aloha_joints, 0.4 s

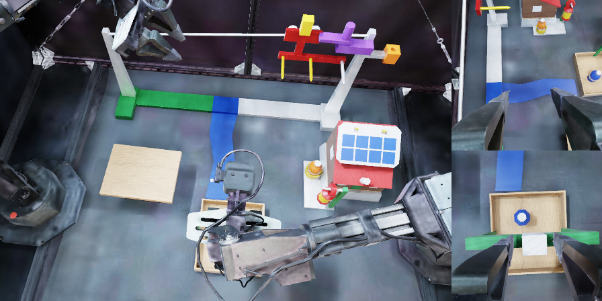R joints 16 30 -29 -29 96 106, -39 13 174, 50 0 -86, 0 -100 0, 38. L joints 55 -14 11 -43 66 62, 228 143 327, -2 -76 -65, -100 0 2, 40. Camera -230 25 838, 44 2 -90, 9 -100 2
[0.967, -0.242, 0.191, -0.754, 1.157, 1.082, 0.64, 0.285, 0.522, -0.498, -0.506, 1.684, 1.852, 0.60]

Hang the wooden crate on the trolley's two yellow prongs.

[0.967, -0.242, 0.191, -0.754, 1.157, 1.082, 0.64, 0.287, 0.522, -0.489, -0.506, 1.679, 1.857, 0.00]
